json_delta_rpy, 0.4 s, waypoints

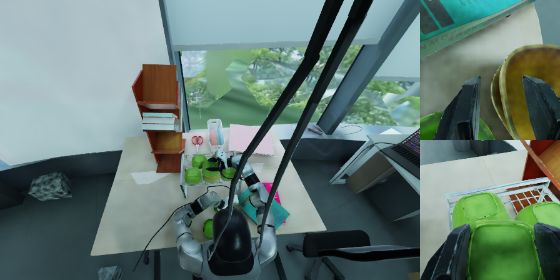R 403 54 259, 21 92 -34, 97 -22 -1, 48. L 214 -80 56, -28 -71 -64, -93 5 35, 31. Camera -115 66 1021, 67 -3 -74, -6 -100 -1

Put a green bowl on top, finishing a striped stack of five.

{"right": {"position": {"x": 0.0, "y": -0.7, "z": -25.1}, "rotation": {"roll": 0.7, "pitch": -0.2, "yaw": -0.3}, "grip": 0.05}, "left": {"position": {"x": -1.0, "y": 2.3, "z": -1.0}, "rotation": {"roll": 0.0, "pitch": 0.1, "yaw": 0.0}, "grip": 0.35}}
